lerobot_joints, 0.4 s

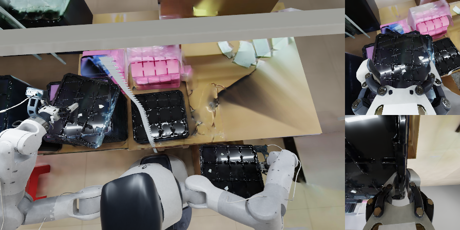R joints 106 -51 -158 -94 25 -35 64, 55 -658 112, -24 1 -97, -9 -100 1, 18. L joints 86 13 -118 -107 -23 9 -60, 458 345 447, 80 -21 -56, -26 -97 0, 126. Camera 180 -138 1145, 24 -1 -97, -7 -100 0
{"right_j1.pos": 106.3, "right_j2.pos": -50.8, "right_j3.pos": -157.6, "right_j4.pos": -93.7, "right_j5.pos": 25.0, "right_j6.pos": -34.8, "right_j7.pos": 63.8, "right_grip.pos": 14, "left_j1.pos": 85.6, "left_j2.pos": 13.5, "left_j3.pos": -118.1, "left_j4.pos": -107.5, "left_j5.pos": -22.5, "left_j6.pos": 9.5, "left_j7.pos": -60.0, "left_grip.pos": 100}

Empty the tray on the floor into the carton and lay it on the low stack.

{"right_j1.pos": 104.4, "right_j2.pos": -32.1, "right_j3.pos": -165.6, "right_j4.pos": -74.3, "right_j5.pos": 7.2, "right_j6.pos": -38.1, "right_j7.pos": 55.3, "right_grip.pos": 0, "left_j1.pos": 85.6, "left_j2.pos": 13.5, "left_j3.pos": -118.1, "left_j4.pos": -107.5, "left_j5.pos": -22.5, "left_j6.pos": 9.5, "left_j7.pos": -60.0, "left_grip.pos": 100}
